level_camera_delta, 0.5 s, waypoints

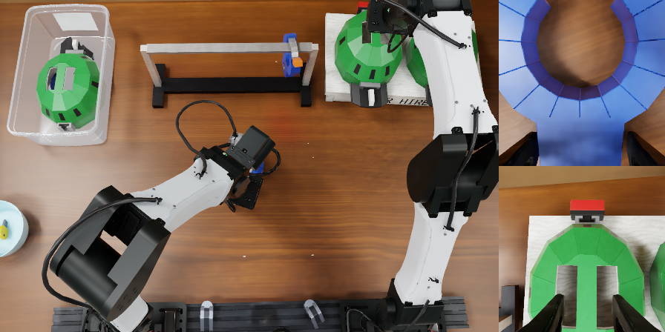R 270 703 540, 3 84 54, 100 0 -7, 33. L -25 879 234, 5 99 16, 95 1 -31, 58. Camera 894, 0 95 31, 100 0 0

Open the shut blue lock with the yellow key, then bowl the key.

R500501500500500501501 L500444512519511486501
